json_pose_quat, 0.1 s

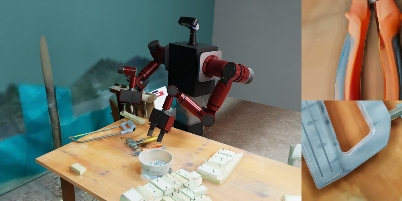R 433 -124 93, 31 18 -93, 83 -52 17, 58. L 492 268 92, 45 2 -89, 3 -100 0, 77. Camera 1338 1475 844, -53 -78 -34, -83 56 0
{"right": {"position": [0.433, -0.124, 0.093], "rotation": [0.001, -0.854, -0.487, -0.181], "gripper": 0.058}, "left": {"position": [0.492, 0.268, 0.092], "rotation": [0.005, -0.973, -0.012, -0.232], "gripper": 0.077}}

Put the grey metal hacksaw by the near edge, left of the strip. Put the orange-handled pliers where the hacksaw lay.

{"right": {"position": [0.459, -0.092, 0.093], "rotation": [0.004, -0.898, -0.364, -0.248]}, "left": {"position": [0.501, 0.251, 0.092], "rotation": [0.004, -0.968, -0.012, -0.251]}}
